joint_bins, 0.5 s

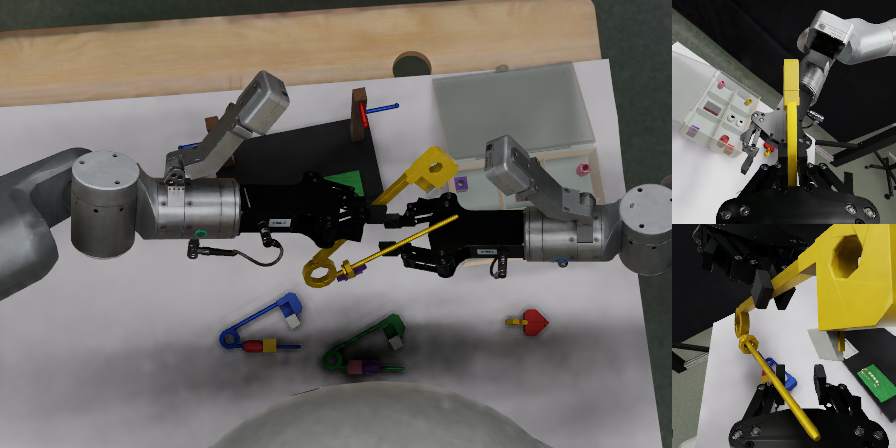R joints 33 66 -75 -104 64 -5 39, 304 -67 197, 12 96 -26, 91 -21 -37, 27. L joints -76 52 108 -108 -99 10 -28, 318 -40 274, -3 -96 -29, -77 -16 62, 8. Camera 133 11 1190, 19 -2 -98, -8 -100 0

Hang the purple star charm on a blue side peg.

129 102 129 153 100 78 151 97 108 112 127 154 142 155 87 0
